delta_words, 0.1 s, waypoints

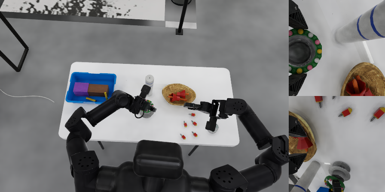R 287 1145 490, -55 74 39, -79 -61 4, 36. L 32 1208 521, 19 92 34, 87 0 -49, 92. Camera 1298, 1 90 44, 100 -1 0

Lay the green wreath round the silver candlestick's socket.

R right 0 tipaway 0 open 1 L right 3 down 5 near 3 tipaway 0 close 14
